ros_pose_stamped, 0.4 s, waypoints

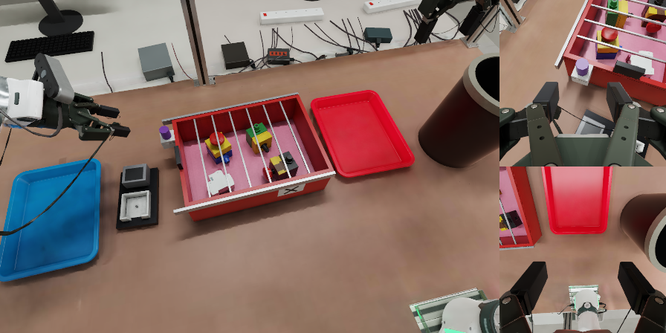R 544 -498 431, -7 -4 -100, -2 -100 4, 83. L 622 218 260, 25 -61 -75, -93 -37 -1, 56. Camera 143 -7 790, 47 -10 -88, -22 -98 -1
right_pose: {position: {x: 0.5435, y: -0.4976, z: 0.4314}, orientation: {x: 0.999, y: -0.013, z: -0.037, w: 0.019}}
right_gripper: {position: 0.0826}
left_pose: {position: {x: 0.6216, y: 0.2184, z: 0.2597}, orientation: {x: 0.774, y: -0.525, z: 0.295, w: 0.197}}
left_gripper: {position: 0.0557}

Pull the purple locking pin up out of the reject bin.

left_pose: {position: {x: 0.6519, y: 0.1366, z: 0.1846}, orientation: {x: 0.639, y: -0.617, z: 0.331, w: 0.319}}
left_gripper: {position: 0.0555}
